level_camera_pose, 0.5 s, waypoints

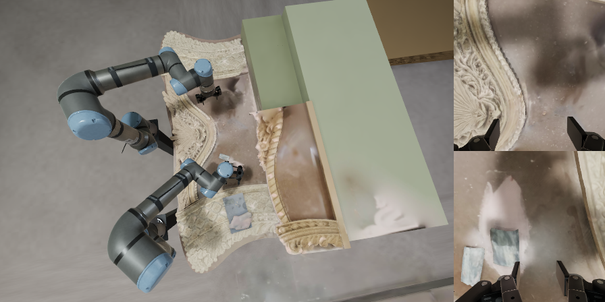R 0 1140 71, 0 100 0, -11 0 -99, 49. L -96 974 493, 0 100 0, 92 0 38, 83. Camera 1191, 1 98 19, 100 -1 0
R500785268500600500489500401049 L476743373500600500592500538083

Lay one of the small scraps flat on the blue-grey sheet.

R496794297500600500471500404049 L476743373500600501592500538084
